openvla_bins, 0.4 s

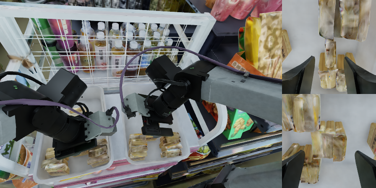R 40 103 516, -49 57 66, -16 -80 58, 79. L -188 149 447, 21 52 83, 25 79 -56, 45. Camera 566, 15 -59 -80

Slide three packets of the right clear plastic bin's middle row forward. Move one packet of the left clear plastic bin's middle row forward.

125 146 152 128 128 128 232 122 149 150 126 126 129 129
